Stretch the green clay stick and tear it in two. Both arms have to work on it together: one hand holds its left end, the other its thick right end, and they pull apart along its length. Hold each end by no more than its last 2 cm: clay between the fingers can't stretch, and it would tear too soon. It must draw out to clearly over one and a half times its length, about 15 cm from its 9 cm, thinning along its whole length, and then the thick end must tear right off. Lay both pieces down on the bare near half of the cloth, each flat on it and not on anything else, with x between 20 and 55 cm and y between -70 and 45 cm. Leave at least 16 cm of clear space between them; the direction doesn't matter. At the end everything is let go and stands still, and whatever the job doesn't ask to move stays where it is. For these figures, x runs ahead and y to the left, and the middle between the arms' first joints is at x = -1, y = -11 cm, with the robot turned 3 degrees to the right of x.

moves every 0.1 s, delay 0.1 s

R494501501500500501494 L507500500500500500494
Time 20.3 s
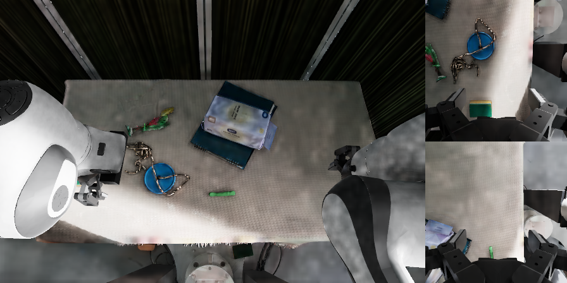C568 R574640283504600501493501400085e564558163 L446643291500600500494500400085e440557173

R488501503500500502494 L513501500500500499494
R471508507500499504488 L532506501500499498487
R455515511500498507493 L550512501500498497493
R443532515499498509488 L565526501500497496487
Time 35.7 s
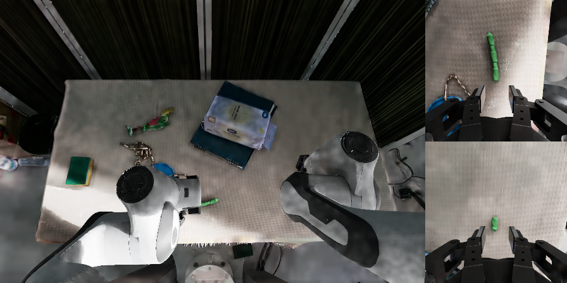C568 R573692297501600500506499400034e570550213 L486693282517598502508501400034e449549205

R501503502 L502502500
R501503502 L502502501
R501503502 L501502501
R501503502 L501502501
R501503502 L501502501
R501503502 L501502501
R501503502 L501502501
R501502503 L501502501
R501501504 L501502501
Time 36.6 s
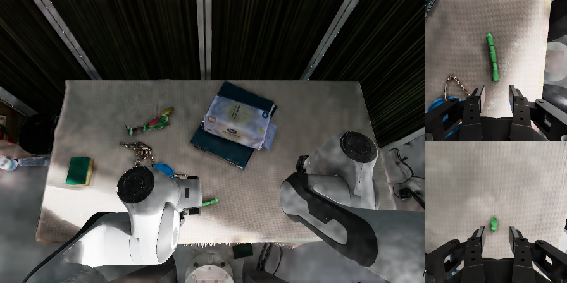C568 R573693297501600499506499400034e570550214 L486693281517598502507501400034e450549205

R501500504 L501502501
R500499503 L501502501
R500500502 L501502501
L501501502
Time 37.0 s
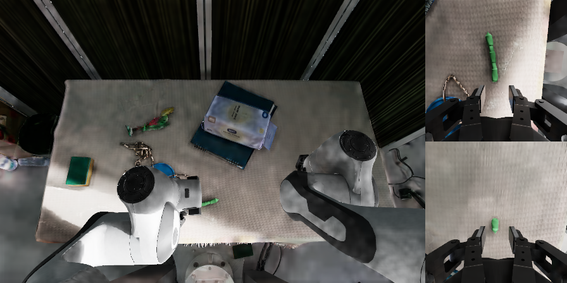C568 R574693298501600499506499400034e569550214 L486694281517599501507500400034e450549206

L501500503
L501499503
L501499502
hold
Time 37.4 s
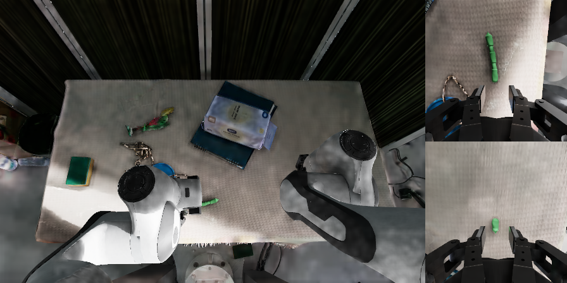C568 R574693298501600499506499400034e569550215 L486694281517598501507500400034e450549206

hold
hold
hold
hold
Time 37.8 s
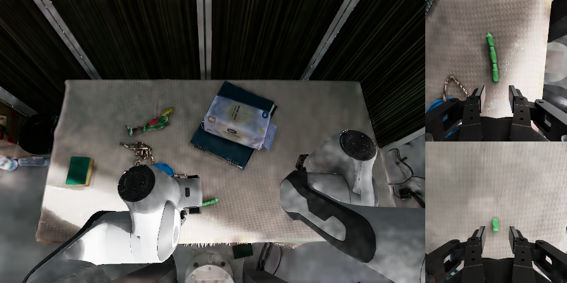C568 R574693298501600499506499400034e569550215 L486694282517598501507500400034e450549206

hold
hold
hold
hold
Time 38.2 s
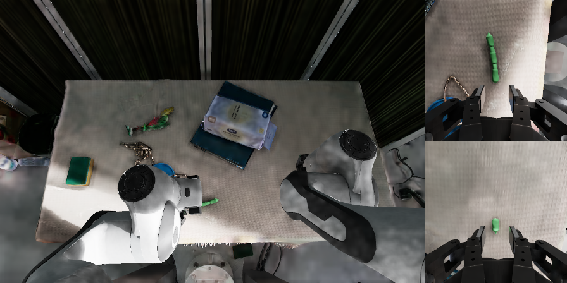C568 R574693298501600499506499400034e569550215 L486694282517598501508500400034e450549206

hold
hold
hold
hold
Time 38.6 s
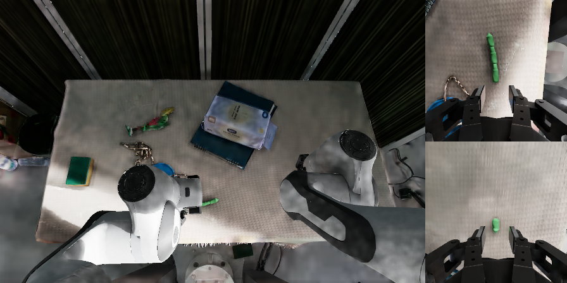C568 R574693298501600499506499400034e569550215 L486694282517598501508500400034e450549206

done
